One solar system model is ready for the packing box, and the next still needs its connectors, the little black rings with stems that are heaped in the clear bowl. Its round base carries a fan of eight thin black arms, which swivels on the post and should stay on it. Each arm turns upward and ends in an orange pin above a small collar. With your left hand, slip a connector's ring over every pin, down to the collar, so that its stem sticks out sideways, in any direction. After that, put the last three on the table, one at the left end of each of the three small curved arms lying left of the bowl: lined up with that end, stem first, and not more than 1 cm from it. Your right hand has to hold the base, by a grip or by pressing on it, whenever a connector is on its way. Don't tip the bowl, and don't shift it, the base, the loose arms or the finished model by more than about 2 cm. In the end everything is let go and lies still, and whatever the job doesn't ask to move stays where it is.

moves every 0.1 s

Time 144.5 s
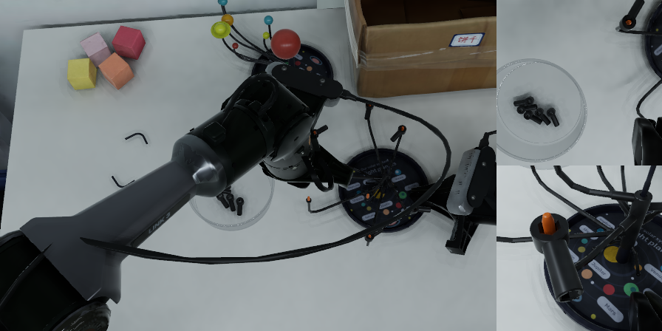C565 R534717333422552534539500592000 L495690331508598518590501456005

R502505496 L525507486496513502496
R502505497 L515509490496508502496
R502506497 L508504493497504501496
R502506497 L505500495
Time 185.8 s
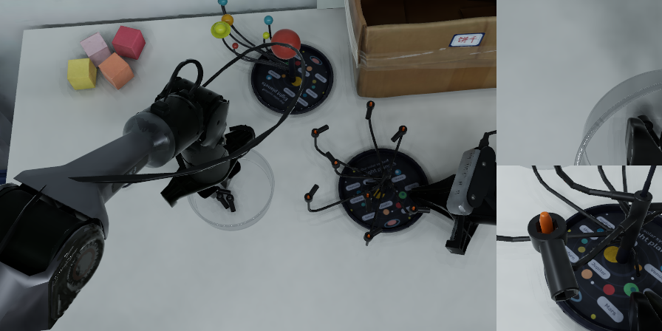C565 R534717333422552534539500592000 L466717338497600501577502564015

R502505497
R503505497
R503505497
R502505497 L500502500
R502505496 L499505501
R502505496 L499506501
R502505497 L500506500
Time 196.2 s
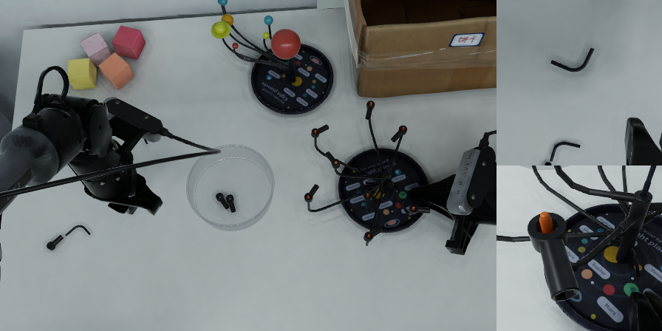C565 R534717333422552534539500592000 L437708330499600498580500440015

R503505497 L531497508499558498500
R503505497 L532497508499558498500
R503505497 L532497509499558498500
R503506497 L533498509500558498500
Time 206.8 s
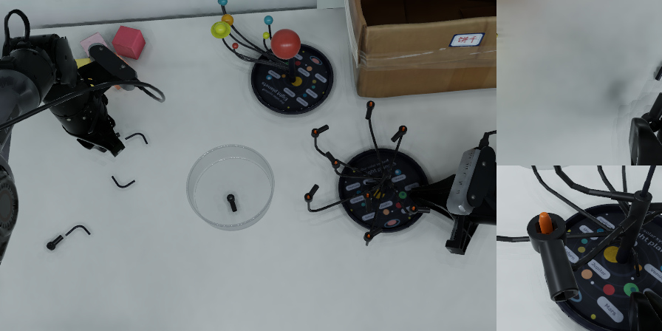C565 R534717333422552534539500592000 L423716357502600501571500430009

R503505497 L499516499
R503504497 L499512499
R503505497 L500509500
R503505497 L500509500
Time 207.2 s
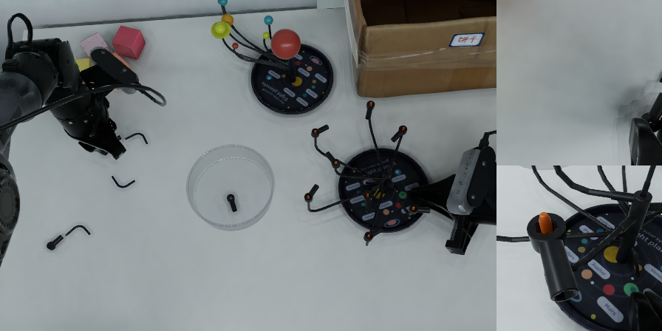C565 R534717333422552534539500592000 L423718357502600501571500430009

R503504497 L500509500
R503504497 L500507500
R503505497 L500504499
R503505497
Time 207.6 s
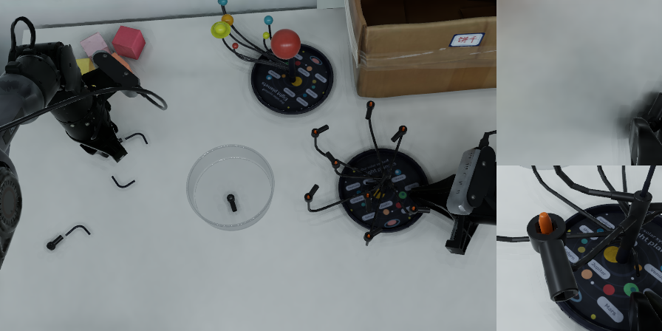C565 R534717333422552534539500592000 L423720357502600501570500429009

R503505497
R503505497
R503504497
R503504497 L500500500500500500514
R503505497 L500500500500500500508
R503505497 L500492500
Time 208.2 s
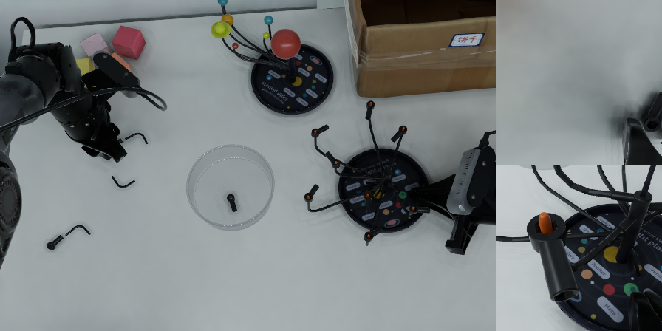C565 R534717333422552534540500592000 L423720357502600501570500429018

R503505497 L500485500
R503504497 L508476495500496500500
R503505497 L516468492501493500500
R503505497 L533469483501482500500
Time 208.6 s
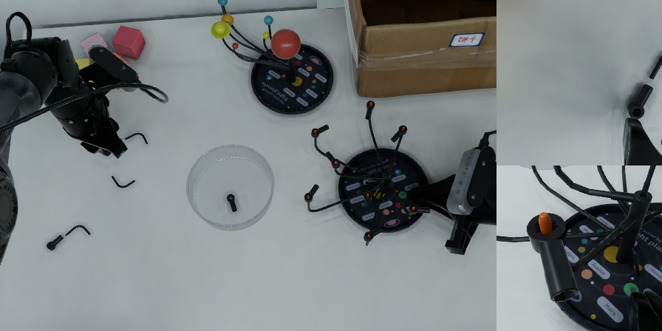C565 R534717333422552534540500592000 L424715356502600502573500431018

R503505497 L548476474499474499500
R503505497 L559484467498464499492
R503505497 L562488465499457500492
R503505497 L563490465500453500500
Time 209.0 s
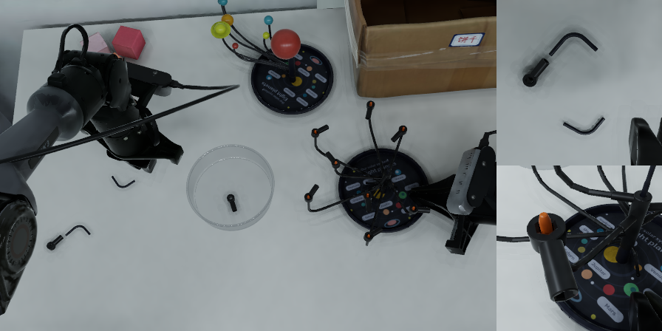C565 R534717333422552534540500592000 L444710343501600499595499467010

R503505497 L563492467502452500500
R503505497 L558494471503458499500
R503505497 L554496474503465499500
R503505497 L544497479503475499500
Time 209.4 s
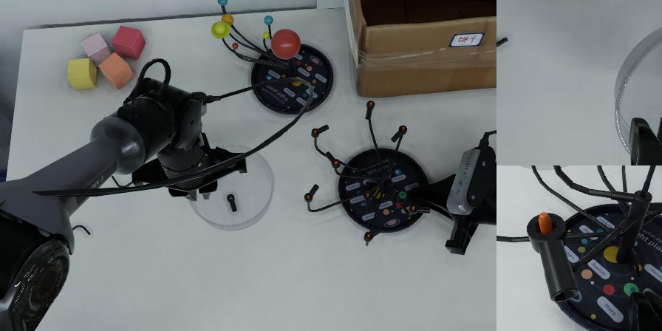C565 R534717333422552534540500592000 L461710333499600499600501509009

R503505497 L536498483502483500500
R503505497 L524499489502490500500
R503505497 L516501494502494501500
R503505497 L508500498501497501500
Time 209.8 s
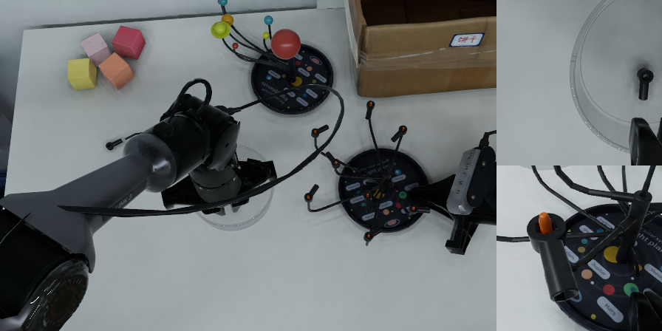C565 R534717333422552534540500592000 L471710328499600501597501524009

R503505497 L504500500
R503505497
R503505497
R503505497 L501498501
R503505497 L501498501
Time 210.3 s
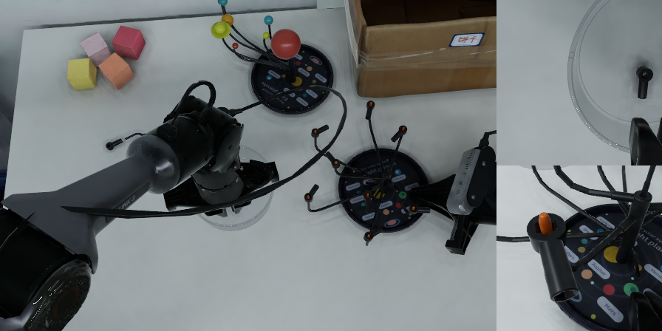C565 R534717333422552534540500592000 L471711328498600501597501525009

R503505497 L501499501
R503505497 L501499501
R503505497
R503505497
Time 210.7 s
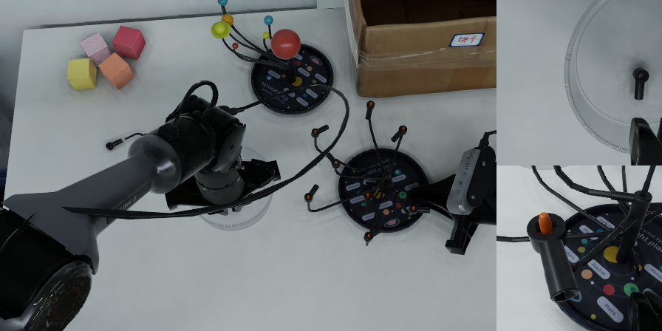C565 R534717333422552534540500592000 L472710328498600502597501524009

R503505497
R503505497
R503505497 L500502502500498500500
R503505497 L500505505500497500500
R503505497 L500507506500497500500
R503505497 L499509506500497500500
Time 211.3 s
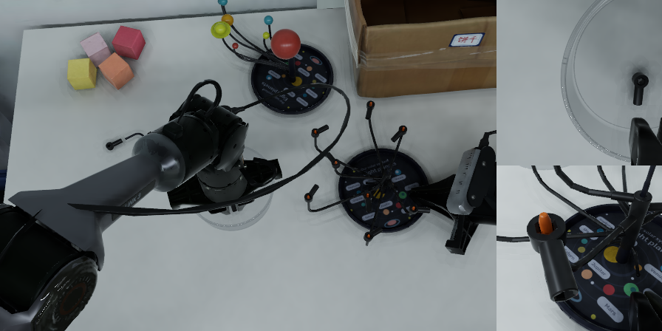C565 R534717333422552534540500592000 L472712329498600501596502526009

R503505497 L498510506500497500500
R503505497 L498510506501497499500
R503505497 L499511505
R503505497 L498513504
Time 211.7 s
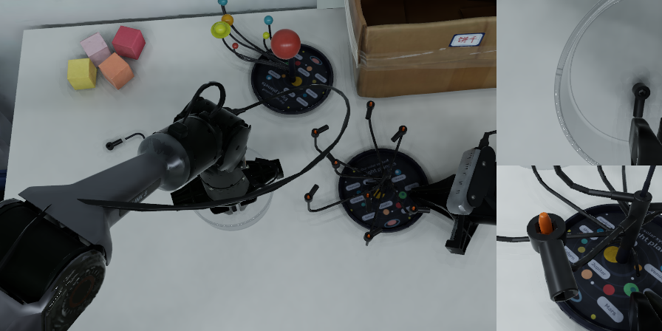C565 R534717333422552533540500592000 L473715330498600501596502528009

R503505497 L497510501
R503505497 L497507500
R503505497 L497504499
R503505497 L497503500
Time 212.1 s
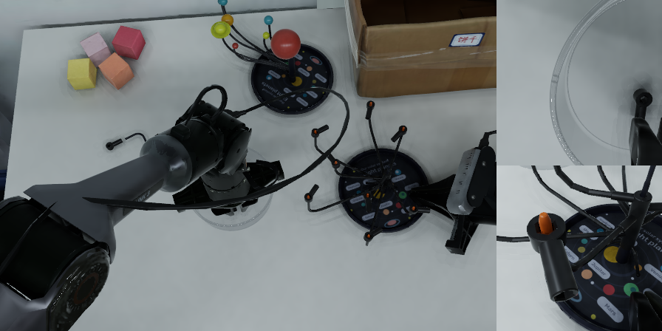C565 R534717333422552533540500592000 L473717330498600502596501528009

R503505497 L496502500
R503505497 L497502499
R503505497 L497502499
R503505497 L498501500
R503505497
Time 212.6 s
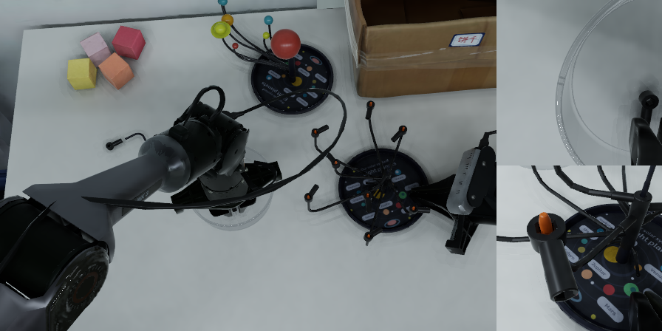C565 R534717333422552533540500592000 L472717330498600502596501529009

R503505497
R503505497
R503504497
R503505497 L501502500
R503505497 L501505500
R503505497 L501506500
R503505497 L501507500
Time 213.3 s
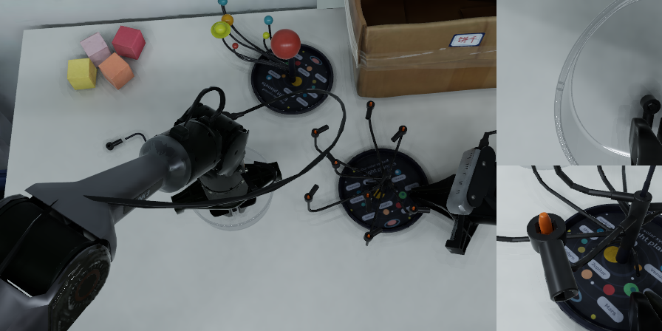C565 R534717333422552533540500592000 L472718331498600502596501529009

R503505497 L500505500
R503504497 L500503499
R503505497
R503505497
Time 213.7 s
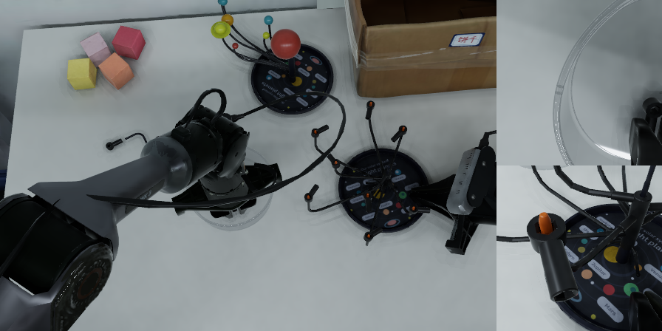C565 R534717333422552533540500592000 L472719330498600502596501529009

R503505497
R503505497
R503504497
R503505497
R503505497 L500500500500500501491
R503505497 L500500500500500501491
R503504497
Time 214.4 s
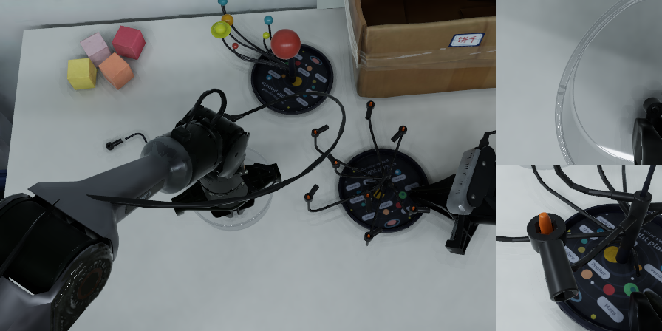C565 R534717333422552533540500592000 L472719331498600502595501530005

R503504497
R503505497
R503505497
R503505497
R503505497
R503505497
R503504497
R503505497
R503505497
R503505497
R503505497 L500493500
R503504497 L500486500
R503504497 L496475501501499499496
R503505497 L491465503503499498496
